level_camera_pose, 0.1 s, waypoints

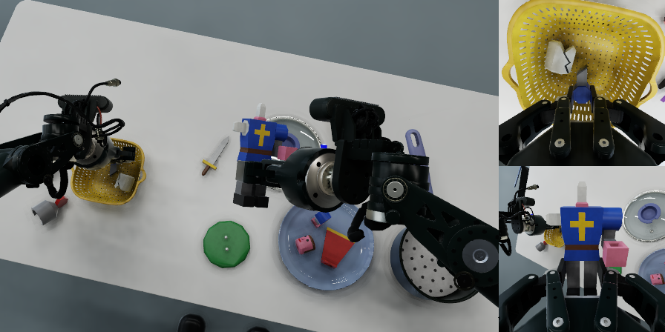R 12 664 185, -49 82 30, 86 50 6, 45. L -288 958 294, 2 99 17, -100 1 4, 26. Camera 992, 0 96 28, 100 0 0
R503666296451582530586550506045 L428740324502599517400501504026

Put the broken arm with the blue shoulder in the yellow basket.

R503666296451582530587549507000 L428740324501598518400500504039
